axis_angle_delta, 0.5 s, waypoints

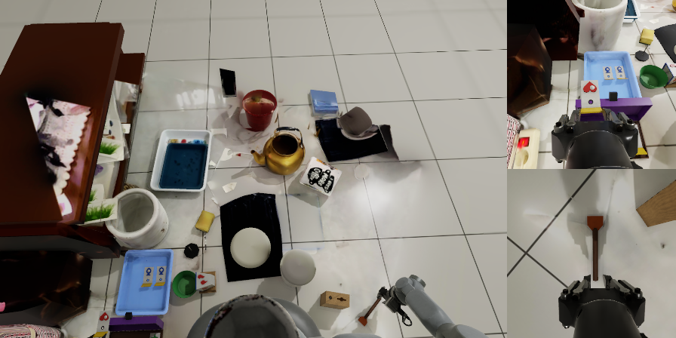R 194 -576 45, 0 0 -100, 73 68 0, 24. L 93 585 215, 57 0 -82, 1 -100 0, 43. Camera 66 -1 1542, 48 -2 -88, -4 -100 0

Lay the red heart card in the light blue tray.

right position: 0.0 0.0 0.0; rotation: -0.57 -0.05 0.82 0.1
left position: 6.3 -1.1 -0.1; rotation: -0.03 -0.82 -0.57 0.8; gripper: 3.4
